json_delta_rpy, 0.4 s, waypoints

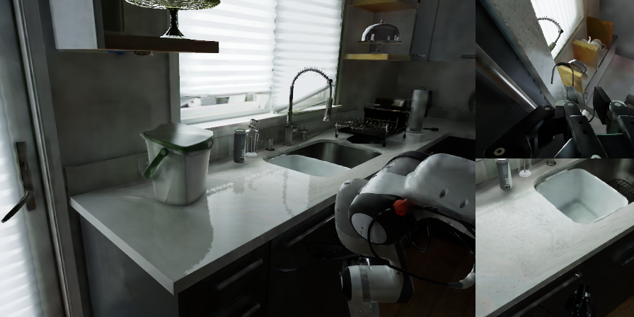R 631 -327 -47, 62 -57 54, -77 -35 53, 24. Camera 52 612 470, 76 -58 -29, -60 -80 2

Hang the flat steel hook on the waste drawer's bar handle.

{"arm": {"position": {"x": 16.9, "y": -1.9, "z": -14.7}, "rotation": {"roll": -0.2, "pitch": 0.2, "yaw": -0.2}, "grip": 0.00}}
